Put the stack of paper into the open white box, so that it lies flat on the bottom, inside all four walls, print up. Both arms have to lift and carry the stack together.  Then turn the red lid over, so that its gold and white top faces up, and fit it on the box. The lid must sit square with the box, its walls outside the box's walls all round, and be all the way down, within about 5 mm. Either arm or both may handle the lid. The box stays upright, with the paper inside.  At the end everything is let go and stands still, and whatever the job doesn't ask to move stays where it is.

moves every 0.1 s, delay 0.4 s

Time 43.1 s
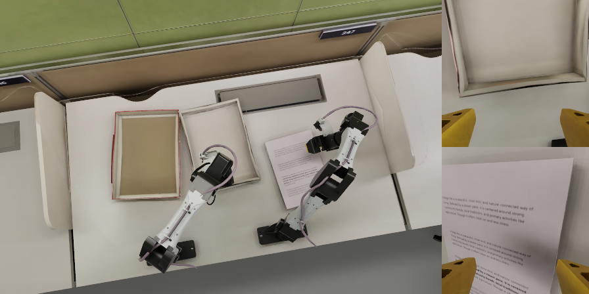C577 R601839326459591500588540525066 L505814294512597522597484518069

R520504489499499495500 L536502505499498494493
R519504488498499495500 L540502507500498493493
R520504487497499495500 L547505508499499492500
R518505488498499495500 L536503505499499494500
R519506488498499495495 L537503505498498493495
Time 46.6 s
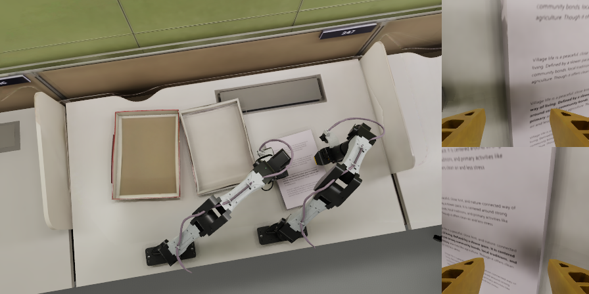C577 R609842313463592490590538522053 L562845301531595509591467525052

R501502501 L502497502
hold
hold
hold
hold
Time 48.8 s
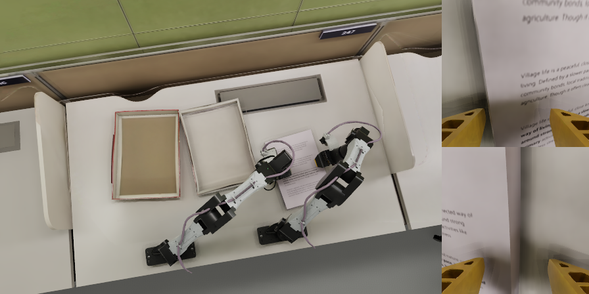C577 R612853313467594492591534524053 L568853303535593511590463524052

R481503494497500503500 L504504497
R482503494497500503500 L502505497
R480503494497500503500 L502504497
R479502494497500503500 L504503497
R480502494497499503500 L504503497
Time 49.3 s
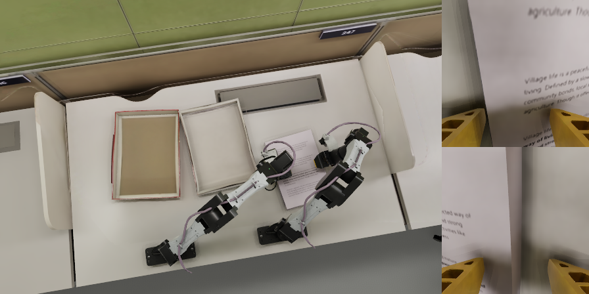C577 R611853312468594493592533523053 L569855303535593510590464525052

R482502495497499503500 L504503497
R483502496497499503500 L504503497
R483502496497499503500 L504504497
R483502496497499503500 L504504497
R483502496497499503500 L504504497
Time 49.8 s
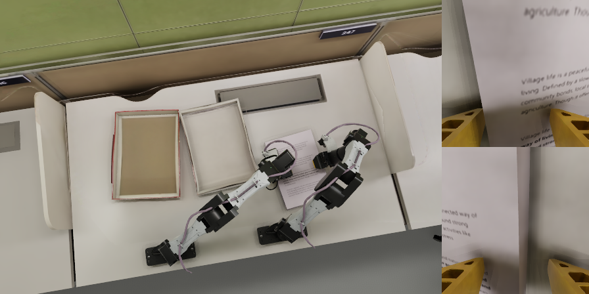C577 R610853312468594493592533522053 L569855303533594509590466525052

R483502496497499503500 L503503497
R483502496497499503500 L503504497
R483502496497499503500 L504504497
R483502496497499503500 L503503497
R486502498498499502500 L503504497
R488502498498499502500 L503504497
R489502498 L503504497
R489502498 L503504497
R489502498 L503503497
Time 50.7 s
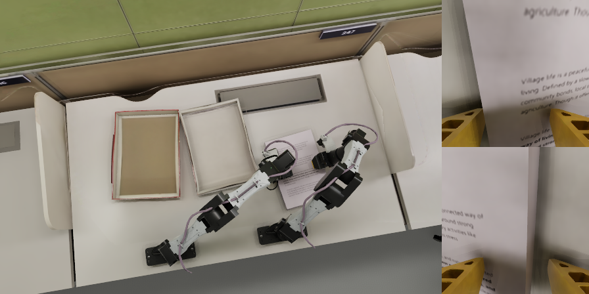C577 R609854311467594492591534522053 L569855303533594509591466525052

R490502498 L503504497
R491502499 L503503497
R493502499 L503504497
R495502499 L503503497
R495502499 L503503497
R495502500 L503504497
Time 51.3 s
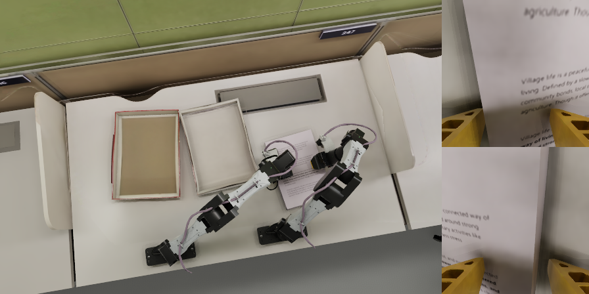C577 R607854311467594491591534522052 L569855303533594509591466525052

R495502499 L503504497
R495502499 L503504497
R495502499 L503503497
R496501500 L503504497
R496502500 L503503497
R496502500 L503503497
R496502500 L503503497
R496502500 L503503497
R494502499498500503495 L504502496500501499495
R493503499498500505495 L504501494500502498495
R493503499498500506495 L506500494500502497495
R493503499498500506495 L506499494500502496509
R492503500498500507495 L507498494501502495500
R491503500498500508495 L508497493501502494500
R491503499498500507509 L507497493500503495500
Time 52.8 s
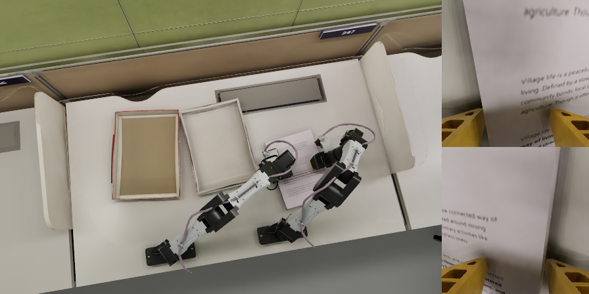C577 R607853311466594491591535522048 L569855303533594510591466525052

R491503499498500507500 L507497493500503495500
R491503499499500507500 L508497493500503495500
R491503499499501507500 L508497493500503496500
R491503499499501507500 L508497493499503496500
R491503499499500506500 L508497493500503496500
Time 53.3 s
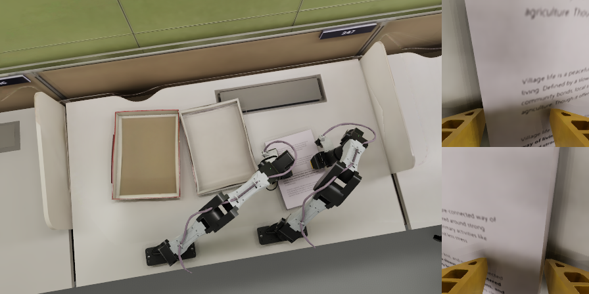C577 R607853311465593489591536522047 L569855303534594511590465525052

R491503499499500506500 L508497494500503496500
R491503499499501506500 L508497494500503496500
R491503499499501506500 L508497494500503496500
R491503499499500506500 L508497494500503496500
R491503499499500506500 L508497494500503496500
R491503499499501506500 L508497493500503496500
R491503499499501506500 L508497493500503496500
R491503499499500506500 L508497493500503496500
R491503499499500506500 L508497493500503496500
R490502498499501506500 L509494496500503495500
R490500498500501506500 L510493499500503495500
R490500498500501506500 L511491499500503495500
R489499498500501506500 L512488500501503494500
R489499498500501506500 L513486500501503493500
R489498498500501507500 L514484500501503493500
R489498499500501507500 L515483501502503492500
R489497499500501507500 L515481501502503492500
R489496499500501507500 L516479501502503491500
R489495500500501507500 L516477501502503491500
R489493500500501507500 L516475501502503491500
R489491500500501507500 L516473501503504490500
R489489501501501507500 L516470501503504490500
R489487501501501507500 L516467501503503490500
R488483502501501507500 L515465501502503490500
R487480502501501507500 L514462502502503490500
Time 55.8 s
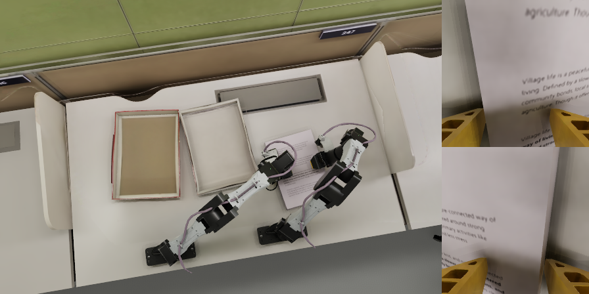C577 R607853311465593489590537522047 L569855303534594511590465525052

R485477503502501507500 L512459502503503490500
R483476505503501507500 L511456503503503489500
R480473506503501507500 L508453505503503489500
R477470507503500507500 L505450506503503489500
R475467509504500507500 L503446506503503489500
R474464511505501506500 L502443507504503489500
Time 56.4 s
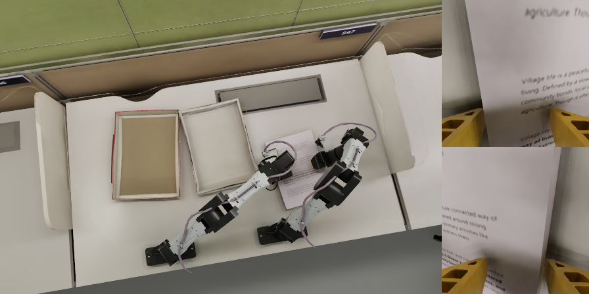C577 R607852310464592487590538521047 L569854303533594510590465526052

R473462511506502506500 L502439507505503488500
R473460512507502506500 L502436508505503487500
R472460513507502506500 L501433507506503486500
R472461514507502506500 L501430507506504485500
R470462515508503506500 L499428506506504485500
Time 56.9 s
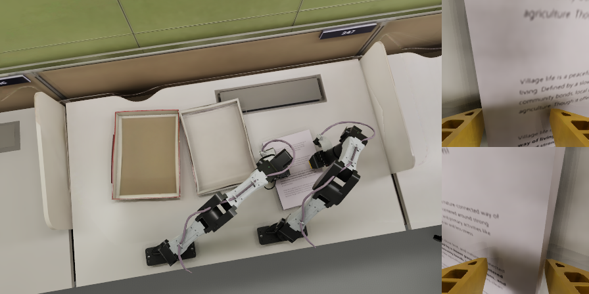C577 R603848310463591483589540521048 L565853303531595508591468527052

R470461516508503506500 L499427505506504485500
R468461515508503506500 L497427504506505485500
R466462515508503506500 L495428504506505485500
R463465515507503507500 L493430504506506484500
R460467514507503507500 L491433504505506484500
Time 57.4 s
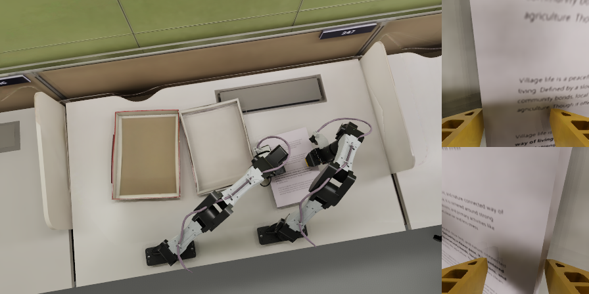C577 R598842312463591483589540522048 L559850306530595508591469528052

R457471514506504507500 L489435504505506484500
R455473513506504507500 L488438503505507484500
R453476513507504508500 L486441503505507484500
R451478515507505508500 L484445504506508484500
R448477516507505509500 L483448504506508484500
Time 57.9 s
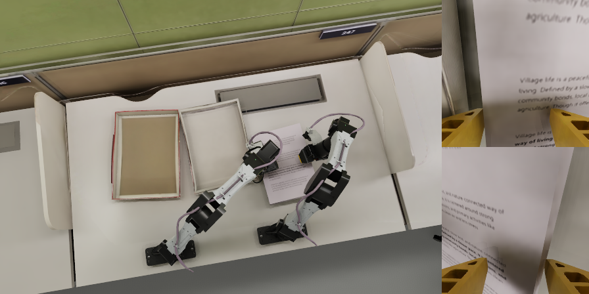C577 R589838315463591483589540522048 L550845309530595509591469528052

R446475518508505509500 L482450504506508485500
R446474518508505510500 L482451503505508485500
R446473518508505510500 L483453502505509485500
R446473517508505511500 L484454501505509485500
R446473517508505511500 L483455500505509485500
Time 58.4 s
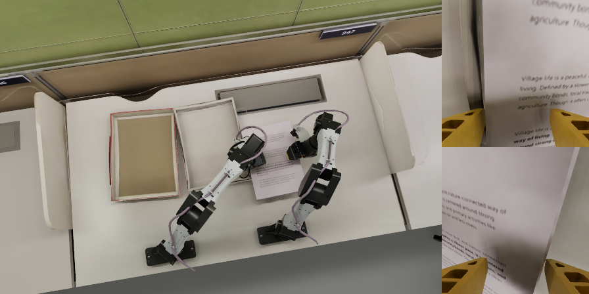C577 R575838318464591482589539521048 L536842314532594509590467528052

R445472517509504511500 L483456498504509485500
R444471517508504511500 L483457498504509486500
R444469517508504512500 L482459498504509486500
R444469518508504512500 L483460498505509486500
R443468521509504513500 L483460498505509486500
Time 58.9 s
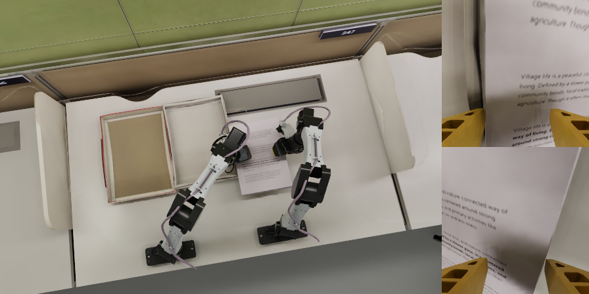C577 R562839321465592482590538520047 L523841319533594509590466527052

R443468523509503513500 L483460498505509486500
R442468524508503513500 L483460499505509487500
R441470524508503514500 L484461499505508487500
R446475523507503512500 L477466501505507490500
R462484522505504505500 L465475507505504494500
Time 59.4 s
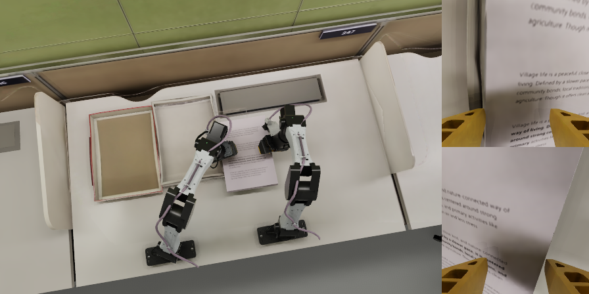C577 R546838324465592483590538519047 L509840323536593508590463525052

R471489524504505502500 L462479510505502496500
R474491523505504501500 L466482509505503497500
R478493522506504501500 L471488505504503497500
R480495522506504500500 L473495504503503498500
R483497521506503500500 L475501502501502498500
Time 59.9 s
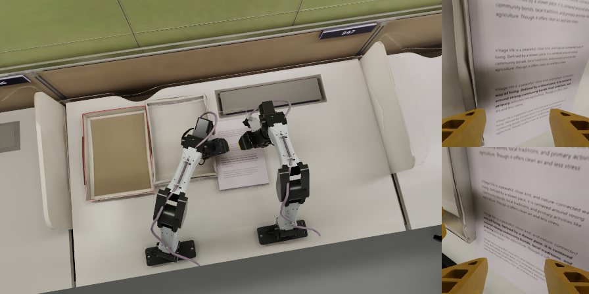C577 R525833327455588483585548521047 L500835325544589507587455520052

R486499521506503500500 L477506500
R491501519505503500500 L481511498
R494503518505503500500 L484513497
R498505516505503500500 L487515494
R500506513505502500500 L489518490
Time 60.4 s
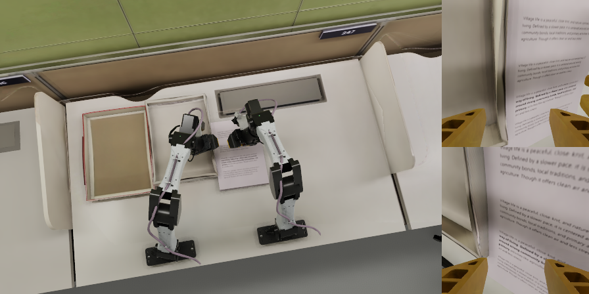C577 R517837329455588483586548520047 L493835329545589509587454518052

R503506510504502499500 L489518489497501500500
R505507508503502499500 L490516489497501500500
R506506510503502499500 L488513489497500500500
R507504511504502498500 L487512490497500501500
R510503513504503497514 L483511490496499502514
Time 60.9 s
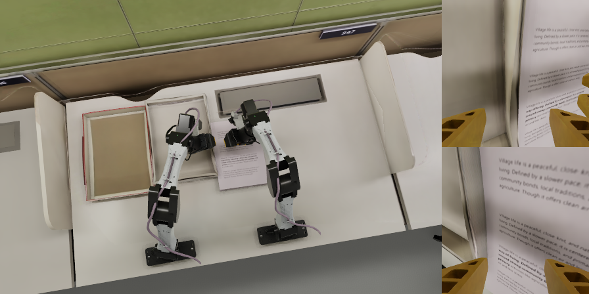C577 R515841331455588484586548520047 L491839330546588511587453516052

R513502514505503496500 L480512490496498503500
R516503514505503494495 L478512490496498504495
R518504514505504494495 L478512488496498505495
R518504515504504494495 L480513488496498505495
R518503514504504494495 L480513487495498505495
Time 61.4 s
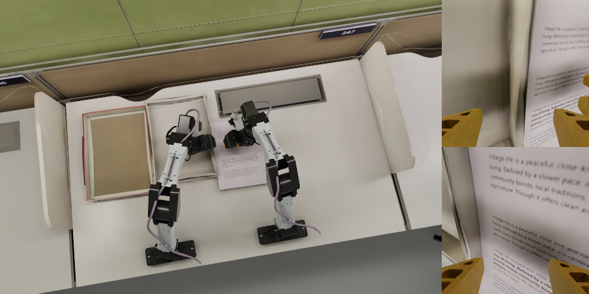C577 R515843330455588484586547519058 L490842330545589510587454517062

R519503515505504493495 L479512488495498504495
R521502516505504493500 L479512487495498504500
R520501515505504494500 L481511487495499504500
R518500515504504495500 L484509487496499503500
R516500515504503496500 L486508487496500503500
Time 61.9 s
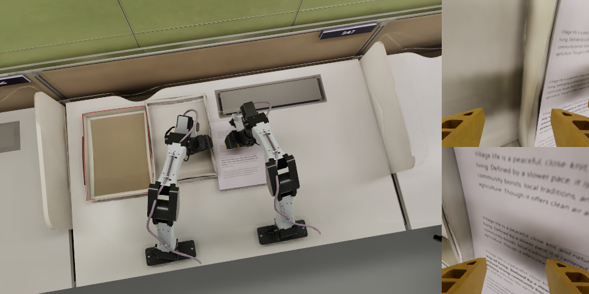C577 R517845330458590484588544519048 L487844330542590510588457519053

R515499515504503497500 L486507487496500502500
R514498515505503497500 L487507487496500502500
R514496516505504497500 L487506487496500502500
R512496514505503497500 L489504489497499501500
R506495511504502499500 L494500494
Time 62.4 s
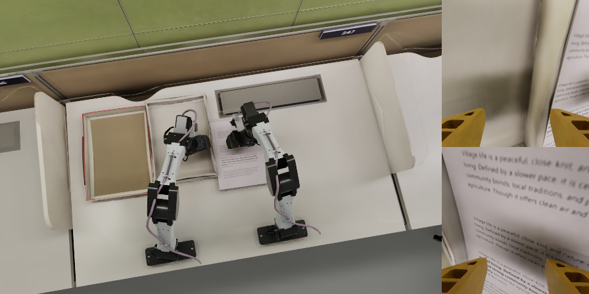C577 R518846330461590484589542519048 L486845330540591510589459520053

R501494509504500500500 L498496498
R499494506503500500500 L500494501
R499495504 L500493501
R499497502 L501494501
R499497501 L500494501
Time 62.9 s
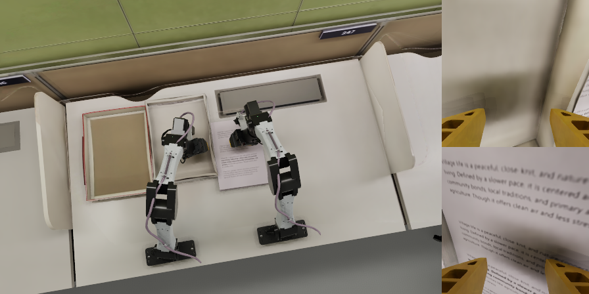C577 R522847333463592487591539517048 L482848327538592506589461523053

R499497501 L500494501
R499497500 L500495501
R499498500 L500497500
R499498500
hold
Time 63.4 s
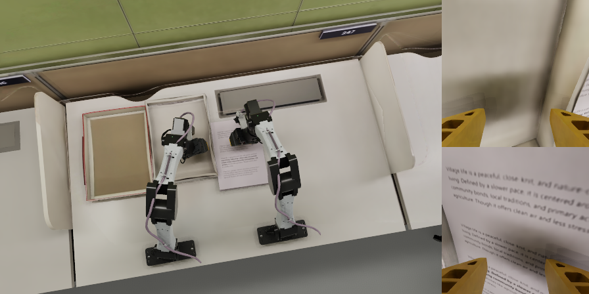C577 R522846334463592488591538518048 L482847327538592507589461522053

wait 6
R509487497500501501500 L509494503501501505500
R518475494 L517489505501502510500
R516477496 L514488509503501509500
R524484496503501501500 L522488517506502512500
R531494492502501501500 L523492516506502516500
R532500487 L521494516505501516500
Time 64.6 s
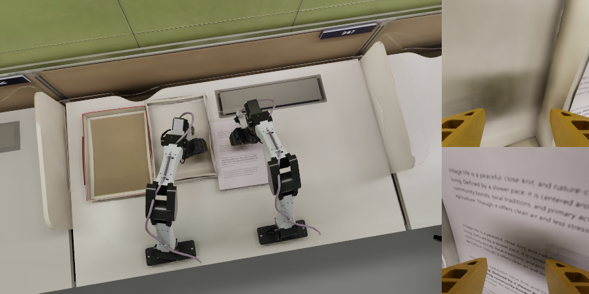C577 R523844333464592487591538516048 L482847325535594504591465523053

R536504483 L518506514504501518500
R537506480498499500500 L512517514503500521500
R533506482 L508522512501500519500
R535505482 L505523510501500518500
R537505480498498500500 L502522511503500517500
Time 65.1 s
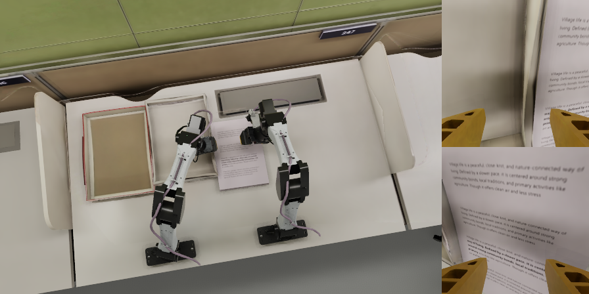C577 R536838332462592493591539513048 L492841328519598510597479516053

R532506480 L501519511503500514500
R534506481498498500500 L502518509502500510500
R532506481498498500500 L503516509502500507500
R532506481 L504515509501500504500
R521506484 L505515508501500503500
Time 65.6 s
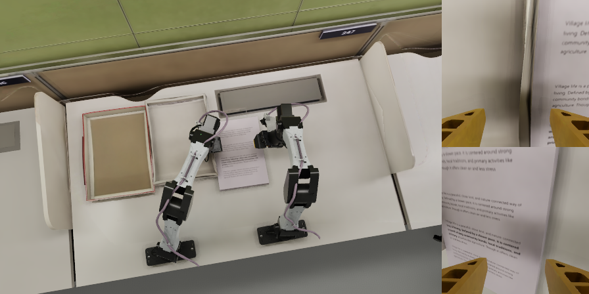C577 R549838329462592495592539510048 L493846329502599510599497514052

R516506484498497500500 L506514508
R514506484498497501500 L506513508
R516506484498498501500 L506513507
R514506485 L506513507
R511506485497498500500 L506513507
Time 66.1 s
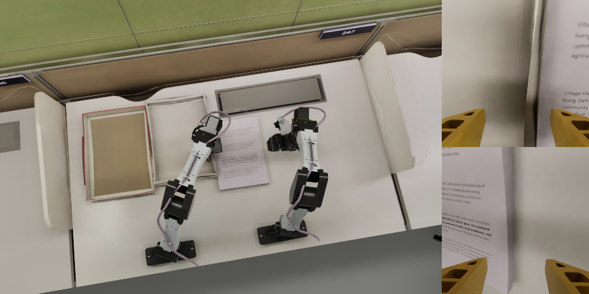C577 R559837326462592496592539510048 L492847329499599511599500514052

R509506486497498500500 L505510505
R509506486497498500500 L504504505
R509505486497499501500 L502499505
R509505486497499501500 L501498503
R506506487497498501500 L500500500500500500495
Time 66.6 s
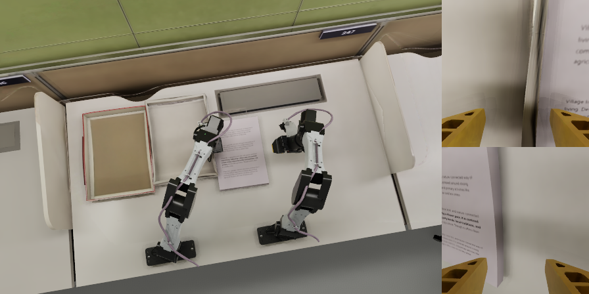C577 R565838324462592497592539510048 L493851330497599510599502514052

R502506488497498501500 L500501499500500500495
R500506488497498501500 L500501500500500500490
R500506488496498501500 L500501499500500500490
R500506488496498501500 L500501498499500500490
R500506489497499501500 L500501498499500500490
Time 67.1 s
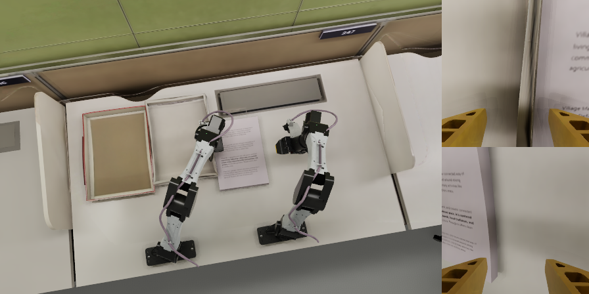C577 R567837324461592497592539510048 L494850331496599512599502514048

R501505492 L500501499499500500490
R501503495 L500501499499501500490
L500501499500501500490
L500500499500500500490
L499500499499500500490
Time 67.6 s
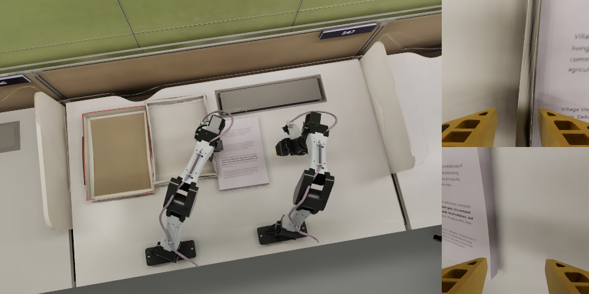C577 R567839321461592494591540510048 L494850332496599512599502514027

L498500499499500500491
L497500500500500501493
L498500500500500501495
L497500500500499501495
L497500500500499501495
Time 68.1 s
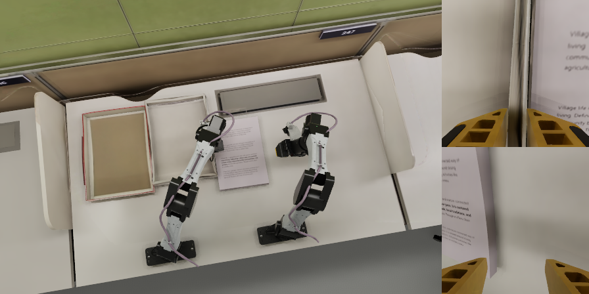C577 R567839320461592494591540510048 L495850331497599512599501513011

L498500500500499501505
hold
hold
hold
L507500492
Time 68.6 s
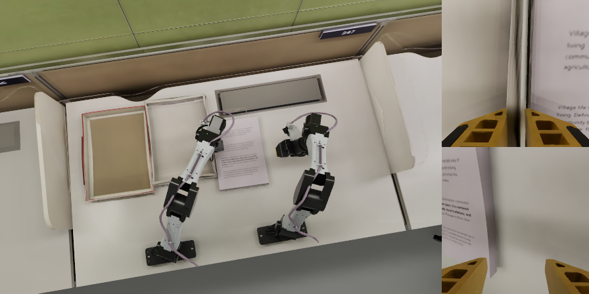C577 R567839320461592494591540510048 L495850331497599512599501513011

L514500484
L519501475
L525501468
L529501464
L532501463497500496500
L537501461497500494500
L541500460497501493500
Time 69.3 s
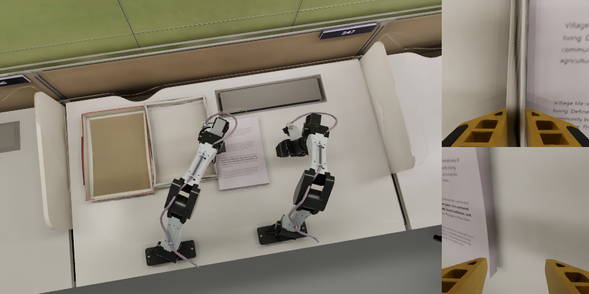C577 R567839320461592494591540510048 L497850328492599514599506514011

L545500458496502491500
L547500458496502490500
L547500456495503490500
L547500454495504489500
L541500451494505489500
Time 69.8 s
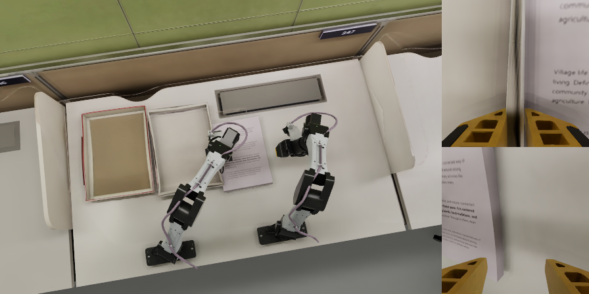C577 R567839320461592494591540510048 L502850320486598516598511517011

L535500449494505489500
L519499453494505490500
L506499457493505490500
L503499467493506491500
L496498474494505493500
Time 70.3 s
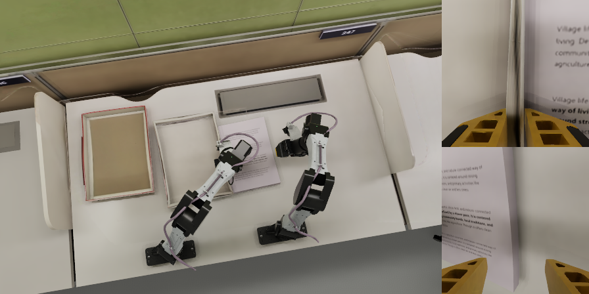C577 R567839320461592494591540510048 L510851309486597517598511519011

L492499479495505495500
L488498480496505495500
L490498483496504496500
L490498485496504496500
L490498487497503496500
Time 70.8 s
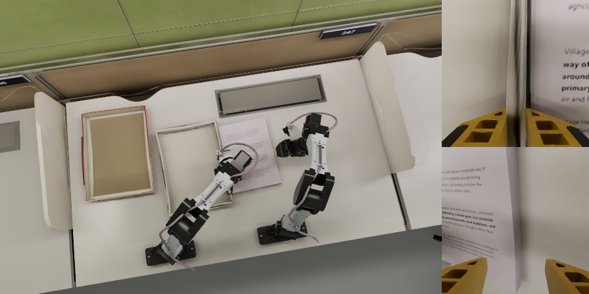C577 R567839320461592494591540510048 L509851300491598515598506517011

L489498488497503497500
L489498488497503497500
L489498489498502497500
L489498489498502497500
L492498491498502497525
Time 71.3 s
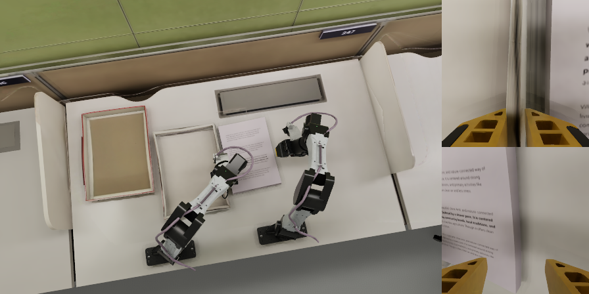C577 R567839320461592494591540510048 L506851297493599514599505515011

L494498492498502498525
L497497494499503497514
L499496494499503497500
L499496494499503497500
L499495495499503497500
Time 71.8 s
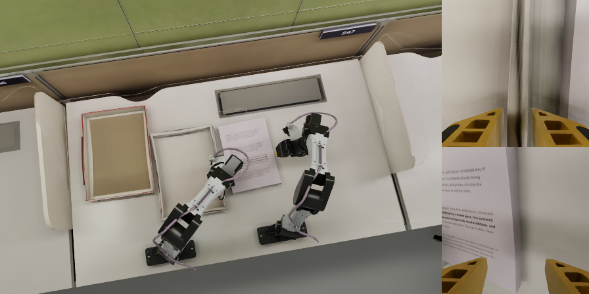C577 R567839320461592494591540510048 L503851296493599513599505516034

L500495496500502497500
L501496498
L501498499
L501500500
hold
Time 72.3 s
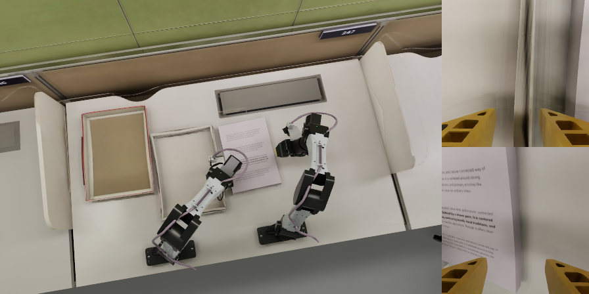C577 R567839320461592494591540510048 L503851295494599512599504514034

hold
hold
hold
R499501501500497500500 L500491500
R499503502500495500500 L500483500
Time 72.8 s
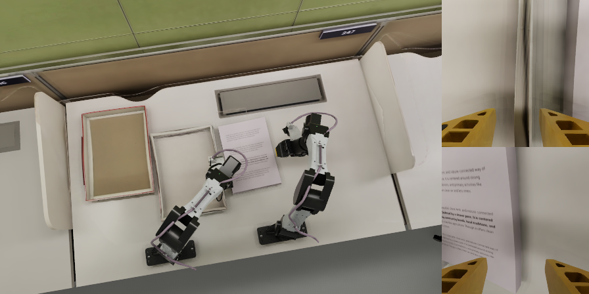C577 R567839320461592494591540510048 L503850294496599512599503513034

R498504504500493500500 L502476503500500500525
R498506506500491500500 L506472508501500499525
R497507507500490500500 L517476524501499495540
R498509508500489500500 L524483534500498493535
R496509507499489500500 L528491540497498492520
R495509508499488500500 L528503537494498493500
R494510508499488500500 L528506535492499493500
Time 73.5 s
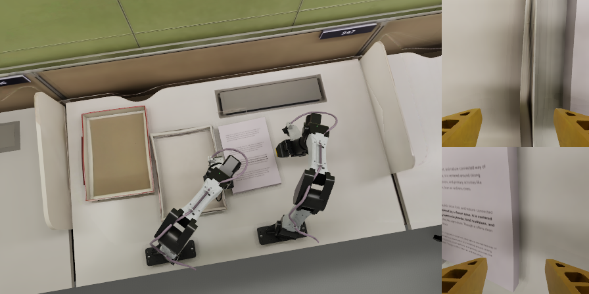C577 R568839321461592493591539515048 L504842296497599512599501514082

R494510508500488500500 L529504534493499492500
R494509506500490500500 L522503524495500494500
R494508506499491501500 L519504520495500495500
R494507506499491501500 L518505518495500496500
R494508506499492501500 L518506521496499495500
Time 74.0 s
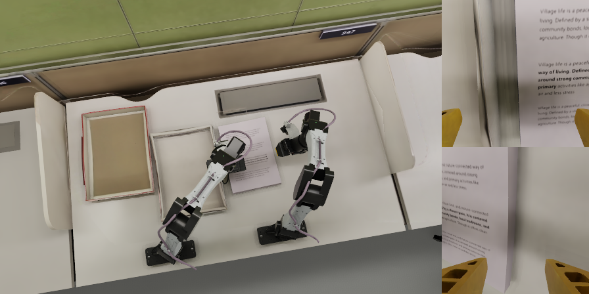C577 R568841322462592489589539522048 L513840311506600508598493518093

R494508505499492500500 L515508517496499496500
R494508506499492500500 L510512510496500498500
R494508506499491500500 L507516505497500499500
R494508506499492501500 L504518502497500500500
R494508505499492501500 L503518501497500501500
